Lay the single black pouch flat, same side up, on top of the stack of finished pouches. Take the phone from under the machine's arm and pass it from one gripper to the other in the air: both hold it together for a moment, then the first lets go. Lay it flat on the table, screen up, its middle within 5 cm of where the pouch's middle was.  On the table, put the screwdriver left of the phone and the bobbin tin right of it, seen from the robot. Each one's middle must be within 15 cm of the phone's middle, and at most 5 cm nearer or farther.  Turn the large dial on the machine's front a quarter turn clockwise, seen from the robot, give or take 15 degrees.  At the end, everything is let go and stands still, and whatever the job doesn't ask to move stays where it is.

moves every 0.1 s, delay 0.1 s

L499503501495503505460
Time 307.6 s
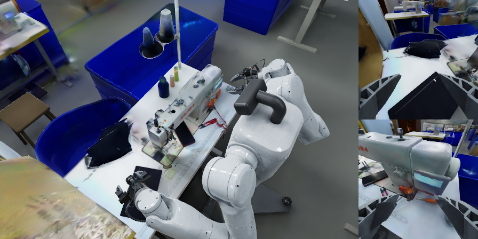C555 R571734467420557518523501597079e643711381 L445735338447557562576500565079e552721275

L499506502490505510460
L500510503484508515460
L501512505481510519474
L502514506480511519486
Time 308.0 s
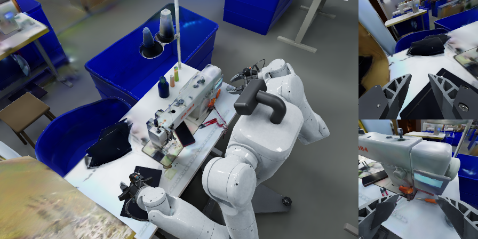C555 R571734467420557518523501597079e643711381 L443737338441557556578526557029e553718271

L503515506480511519500
L502514506480511519500
L503516506480511517500
L502518506479512516500
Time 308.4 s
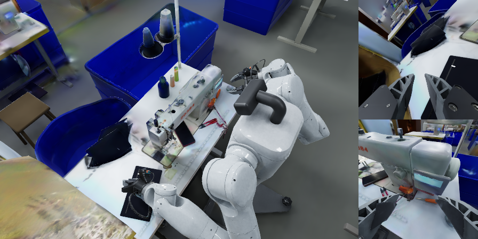C555 R571734467420557518523501597079e643711381 L443742340431554549571562532020e552713263

L502520506477512515500
L501525506475510508500
L500529507473508501500
L498525508478504490500
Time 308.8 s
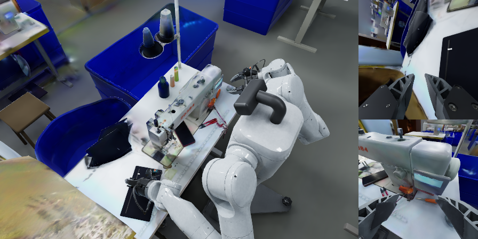C555 R571734467420557518523501597079e643711381 L442751341429558539562578496020e541709257

L498523508482499480500
L494517507485495478500
L493515507488494477500e439506532
L493511506491495482500e456505530
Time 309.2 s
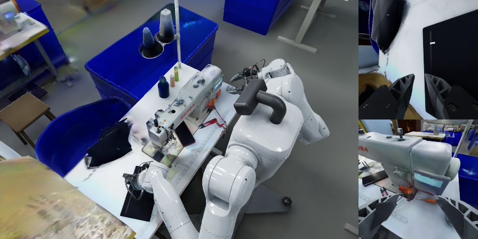C555 R571734467420557518523501597079e643711381 L443762342450585518583553480020e516710262

L493507505493495487500
L496504503496498493500
L495499501
hold
